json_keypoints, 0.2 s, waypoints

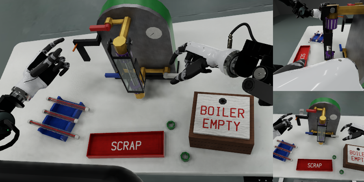R 411 -130 183, -14 93 -33, 99 12 -6, 53, tips -42 115 191, -42 184 204, -49 122 151, -69 128 142, -89 134 133. L 461 167 250, 45 -69 56, 89 32 -32, 61, tips 37 82 198, 40 174 210, 44 111 154, 66 116 149, 87 119 142. Camera 6 -209 714, 53 25 -81, 13 -97 -22
{"right": {"points": [427.2, -242.1, 222.4, 374.7, -134.5, 185.2, 446.9, -125.6, 180.5], "thumb": [-42.4, 114.8, 190.6], "index": [-42.3, 183.7, 204.3], "middle": [-49.2, 121.9, 151.4], "ring": [-68.9, 127.9, 141.6], "little": [-88.6, 134.4, 132.5]}, "left": {"points": [406.5, 249.9, 182.4, 497.0, 179.8, 236.5, 425.2, 153.8, 262.6], "thumb": [36.8, 82.2, 197.9], "index": [39.8, 173.7, 209.7], "middle": [43.6, 111.2, 154.5], "ring": [65.5, 115.5, 148.5], "little": [86.9, 118.6, 142.1]}}

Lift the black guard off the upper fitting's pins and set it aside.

{"right": {"points": [430.2, -220.8, 217.2, 384.5, -108.7, 185.8, 454.8, -103.0, 183.0]}, "left": {"points": [387.6, 236.8, 186.7, 476.0, 163.5, 239.2, 405.9, 137.0, 261.8]}}
